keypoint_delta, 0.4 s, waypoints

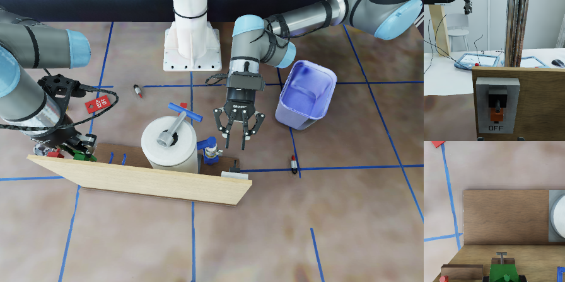R -309 550 220, -2 100 -1, 99 2 -11, 35. L 83 561 251, -9 50 -86, -99 0 10, 38. Camera 817, 3 91 42, 100 -4 0

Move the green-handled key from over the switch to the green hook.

R501508499536500496467499504 L500500500505500500496500501
